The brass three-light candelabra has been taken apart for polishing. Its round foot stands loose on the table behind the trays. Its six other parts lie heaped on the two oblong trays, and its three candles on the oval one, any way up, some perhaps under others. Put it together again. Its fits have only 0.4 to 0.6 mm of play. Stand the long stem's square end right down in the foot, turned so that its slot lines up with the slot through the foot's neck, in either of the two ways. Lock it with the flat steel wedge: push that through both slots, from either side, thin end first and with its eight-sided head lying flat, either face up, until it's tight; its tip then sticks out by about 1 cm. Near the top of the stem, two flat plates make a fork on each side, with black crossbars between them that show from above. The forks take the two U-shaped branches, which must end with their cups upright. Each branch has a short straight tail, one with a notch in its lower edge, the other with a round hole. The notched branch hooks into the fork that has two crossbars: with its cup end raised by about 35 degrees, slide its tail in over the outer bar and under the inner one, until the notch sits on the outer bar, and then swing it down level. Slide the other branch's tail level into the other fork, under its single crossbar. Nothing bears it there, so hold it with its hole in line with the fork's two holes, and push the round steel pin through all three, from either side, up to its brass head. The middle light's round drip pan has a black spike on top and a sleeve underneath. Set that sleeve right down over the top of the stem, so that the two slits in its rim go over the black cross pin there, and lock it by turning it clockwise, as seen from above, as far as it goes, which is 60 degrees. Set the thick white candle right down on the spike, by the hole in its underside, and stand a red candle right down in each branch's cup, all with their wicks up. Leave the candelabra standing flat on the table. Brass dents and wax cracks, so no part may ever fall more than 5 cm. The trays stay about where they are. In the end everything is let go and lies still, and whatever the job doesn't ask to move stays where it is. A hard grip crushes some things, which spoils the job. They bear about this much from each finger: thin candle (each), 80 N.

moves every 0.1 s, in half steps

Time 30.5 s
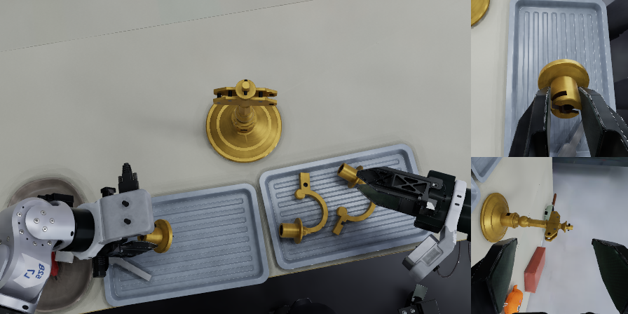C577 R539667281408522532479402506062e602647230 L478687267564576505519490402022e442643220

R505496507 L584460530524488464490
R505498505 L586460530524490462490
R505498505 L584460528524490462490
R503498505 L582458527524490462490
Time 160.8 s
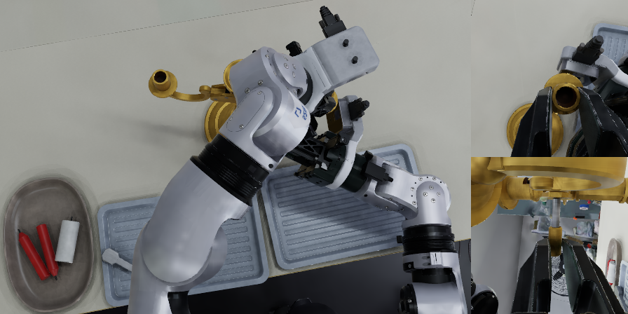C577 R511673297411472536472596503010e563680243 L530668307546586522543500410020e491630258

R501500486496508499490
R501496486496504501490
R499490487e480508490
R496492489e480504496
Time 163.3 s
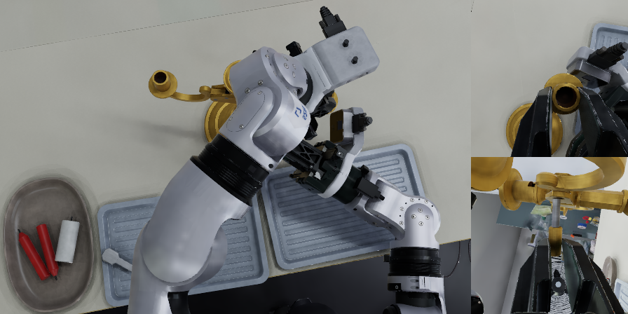C577 R511673297417469546473595514010e558683237 L530668307546586522543500410020e491630258

R499500506
R499500504
R499500504
R499500504
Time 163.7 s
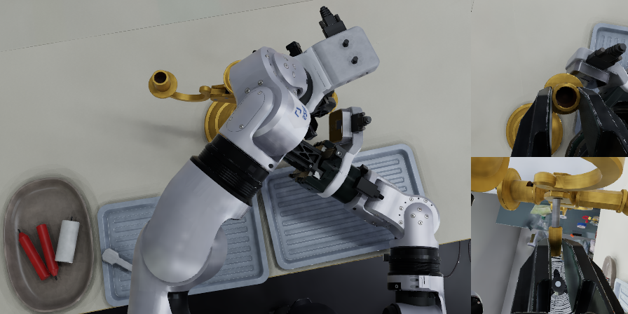C577 R511673297416469545473595514010e558683237 L530668307546586522543500410020e491630258

R499502506
R497502504
R497500504
R496500501
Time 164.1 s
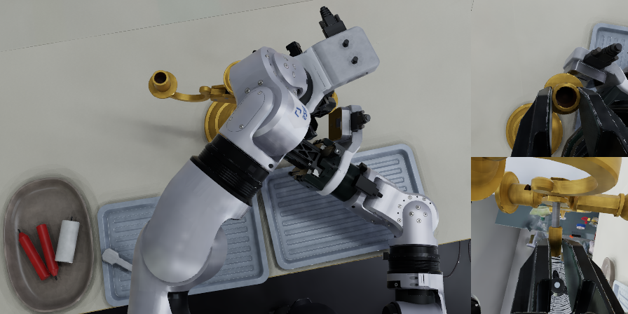C577 R511673298417470546473595514010e558683238 L530668307546586522543500410020e491630258

hold
R498500502498496500490
R500500502494490501490
R502498500491484502490
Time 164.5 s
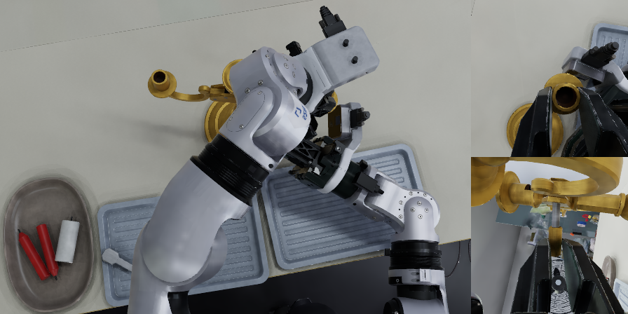C577 R511673298416470544473595513010e559683239 L530667307546586522543500410020e491630258

R504496499487478501490
R507496497485476501490
R505496497487484501490
R500498498493492503490
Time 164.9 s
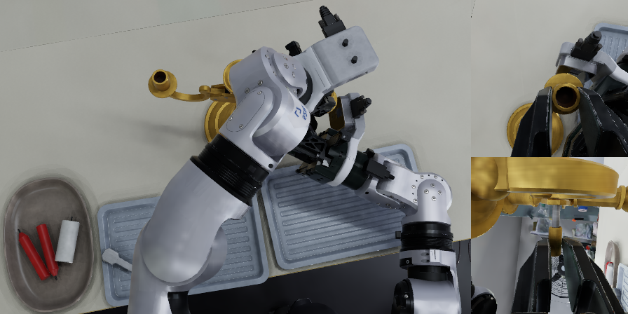C577 R512673298411472536472596503010e562680245 L530668307546586522543501410020e491630258

hold
hold
hold
hold
R500500502
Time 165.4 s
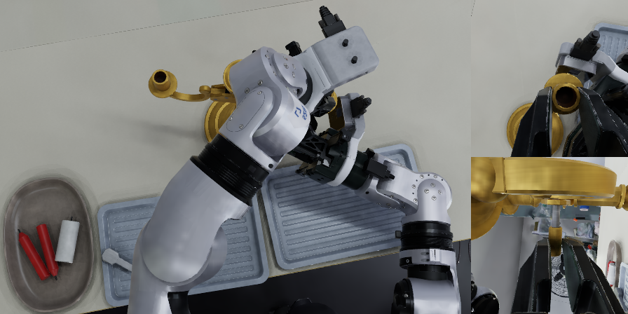C577 R512673298411472536471596502010e562680245 L530668307546586522543501410020e491630258

R501500504
R500500508
R501500513
R503498517
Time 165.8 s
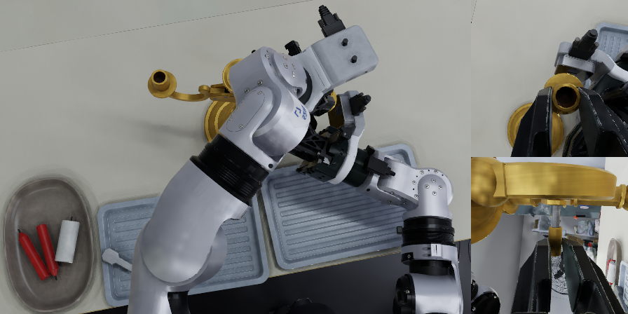C577 R512673299410472534471596502010e562679246 L529668308546586523544501410020e491630258

R502500521498502498490
R503500523
R505500524498506498490 L503500495
R507500524500508500490 L505500495
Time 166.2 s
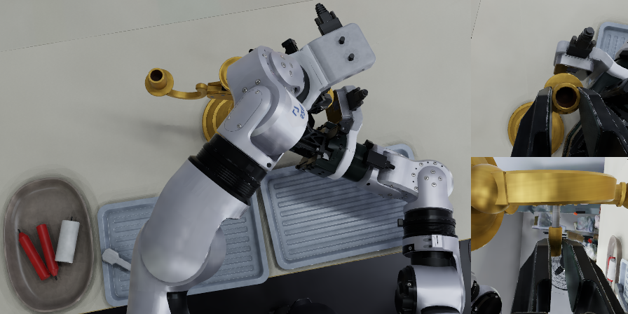C577 R511672299409472531471596500010e562678249 L529667308545586524545502411020e491630258

R509500526500508500490 L506500493
R509500526500510498490 L507500493
R511500527500510498490 L508500491
R511500527500512498490 L508502491
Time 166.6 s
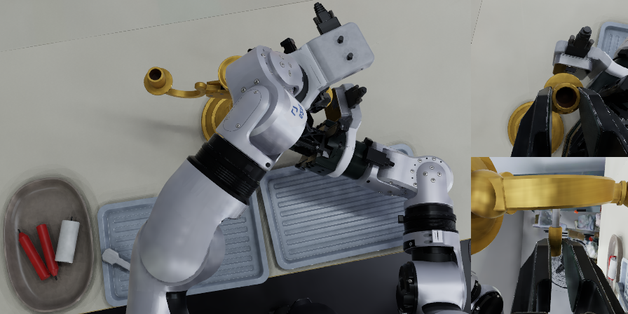C577 R511672300409472530471596499010e562677250 L528667309545586525545503411020e491630258

R511500527500512498490 L510502492
R511500525500512498490 L510500492496504497490
R511500525500512498490 L510500492
R511500525502512498490 L510500490496504499490
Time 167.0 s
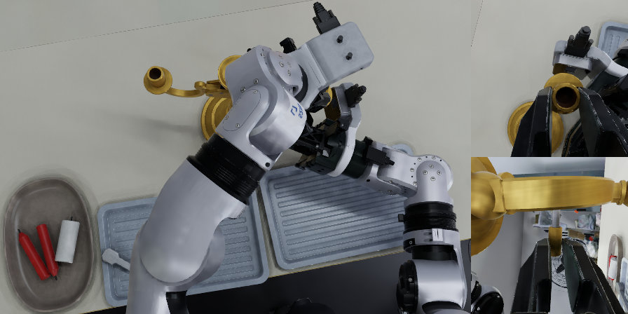C577 R511672300409472530470596499010e562677250 L528667309545586525545503411020e491630258

R511500525502512498490 L510500490
R511500525502512498490 L510502490
R507498514500508498490 L507500493
R508498512500508500490 L507500493
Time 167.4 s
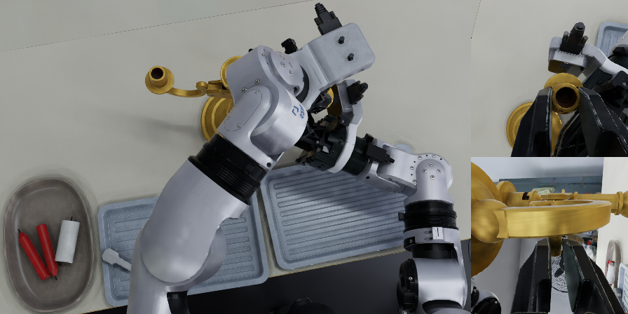C577 R511673302409473532472596500010e562676251 L528667309545586524545502410020e491630258

R508498510500506500490 L507500493
R508498510500506502490 L508500491
R507498507 L508500491
R507498506 L506500493
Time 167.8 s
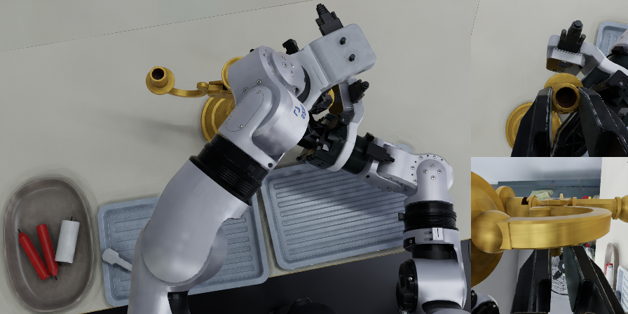C577 R512673303410474534472596500010e562676250 L529668308545586524544502410020e491630258

R505498503 L505500495
R505498503 L505500495
R505498505 L505500495
R503498505 L503500495
R503498507504502503490 L503500495
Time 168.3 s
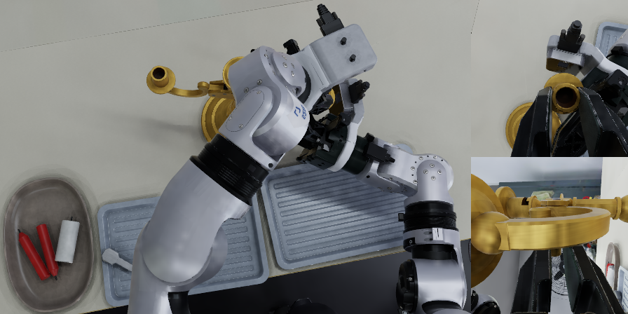C577 R512673303410473534471596500010e562676251 L529668308545586524544502410020e491630258

R502498511 L503500495
R500500512 L503500496
R499500514504502501490 L503500496
R501500515 L503500495
